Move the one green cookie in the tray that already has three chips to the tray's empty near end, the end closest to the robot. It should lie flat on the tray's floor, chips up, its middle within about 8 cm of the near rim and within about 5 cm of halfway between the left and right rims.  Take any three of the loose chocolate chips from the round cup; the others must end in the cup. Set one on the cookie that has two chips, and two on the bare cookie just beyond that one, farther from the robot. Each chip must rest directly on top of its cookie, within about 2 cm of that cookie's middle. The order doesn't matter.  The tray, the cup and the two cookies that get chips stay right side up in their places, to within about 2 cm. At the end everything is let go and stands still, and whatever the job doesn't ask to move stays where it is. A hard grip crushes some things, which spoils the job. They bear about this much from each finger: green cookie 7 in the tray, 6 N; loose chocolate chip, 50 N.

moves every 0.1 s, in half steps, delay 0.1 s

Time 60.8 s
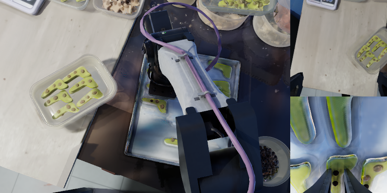C575 R512689302501600497481498402033 L415614297508588547598501481090

R512366472504500501540
R520356450507500503536
R529374430504500501527
R533406419500500502509
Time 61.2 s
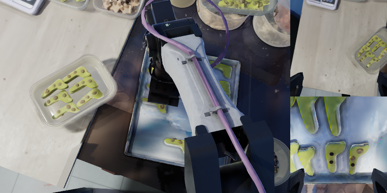C575 R513672298500600500482500402088 L415614297508588547598501481090

R534436425
R524460449
R518462461
R513460467
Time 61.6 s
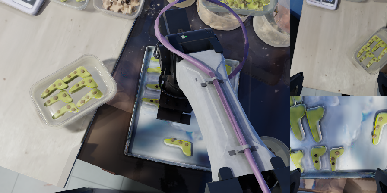C575 R517667289501600497482497402089 L415614297508588547598501481090

R514458465
R514454471506500501500
R512458476506502501500
R510464476
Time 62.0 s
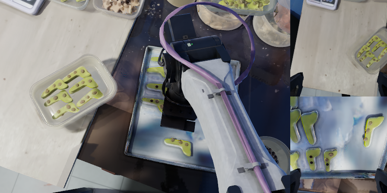C575 R519664285501600498482498402089 L415614297508588547598501481090

R513468478
R513468478
R513466478
R511466482
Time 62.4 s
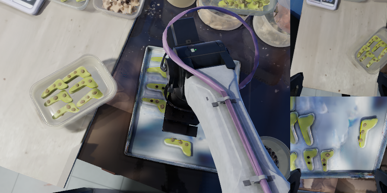C575 R520663282501600498482498402089 L415614297508588547598501481090

R510470486
R509474490
R507476491
R507476491
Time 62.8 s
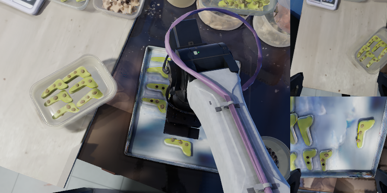C575 R520663281501600498482498402089 L415614297508588547598501481090

R507476493
R505478493
R503486495
R502496498
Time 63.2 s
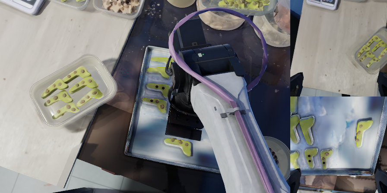C575 R521659280500600500481500402089 L415614297508588547598501481090

hold
hold
hold
hold
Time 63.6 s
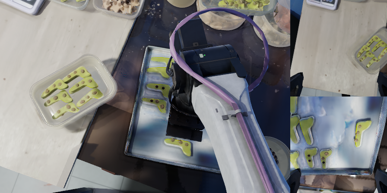C575 R521659280500600500481500402089 L415614297508588547598501481090

hold
hold
hold
hold
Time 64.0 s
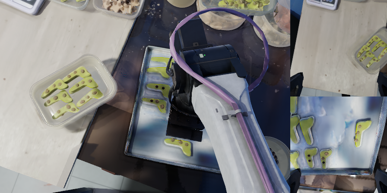C575 R521659280500600500481500402089 L415614297508588547598501481090

hold
hold
hold
hold
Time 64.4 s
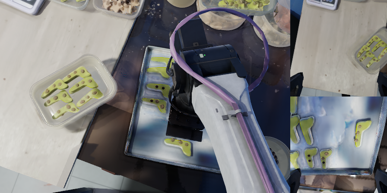C575 R521659280500600500481500402089 L415614297508588547598501481090

hold
hold
hold
hold
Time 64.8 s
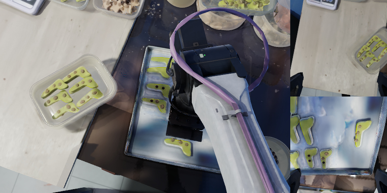C575 R521659280500600500481500402089 L415614297508588547598501481090

done
